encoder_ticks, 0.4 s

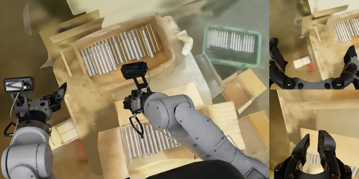R joints -74 -83 56 -110 -71 41 80, 373 4 127, 36 35 -86, 3 -93 -37, 17. L joints 89 -85 -93 -127 77 -7 -63, 457 233 245, 81 -15 -56, -16 -99 2, 121. Camera 227 28 1170, 16 -4 -99, -26 -97 0
1211,1105,2680,795,1242,2511,2963,17,3064,1083,993,600,2925,1973,1331,121

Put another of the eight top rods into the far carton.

925,1171,2664,611,1232,2523,2816,15,3064,1083,993,600,2925,1973,1331,121
